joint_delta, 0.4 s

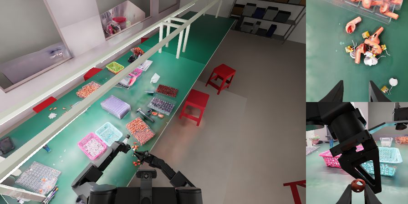R joints -15 12 47 -82 -18 27 -16, 359 110 96, 34 92 19, 94 -34 -2, 14. L joints 23 -38 -36 102 52 5 -70, 419 178 60, 31 -37 -88, -53 -83 16, 27. Camera -76 -22 1215, 66 -1 -75, 1 -100 1

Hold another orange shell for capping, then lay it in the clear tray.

R507503496496493497501495 L519518457482439495505500
